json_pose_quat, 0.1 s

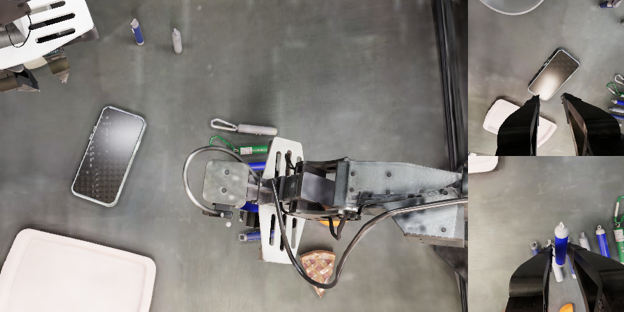R 25 -64 83, -5 38 -93, 99 -12 -10, 12. L 167 183 202, 0 2 -100, 37 -93 -2, 25. Camera -3 1 701, 16 -7 -98, 0 -100 7
{"right": {"position": [0.025, -0.064, 0.083], "rotation": [0.161, -0.741, -0.643, -0.106], "gripper": 0.012}, "left": {"position": [0.167, 0.183, 0.202], "rotation": [0.009, -0.982, -0.188, -0.003], "gripper": 0.025}}

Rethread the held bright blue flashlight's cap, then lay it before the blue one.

{"right": {"position": [-0.006, -0.081, 0.073], "rotation": [0.093, -0.722, -0.685, -0.032], "gripper": 0.000}, "left": {"gripper": 0.026}}
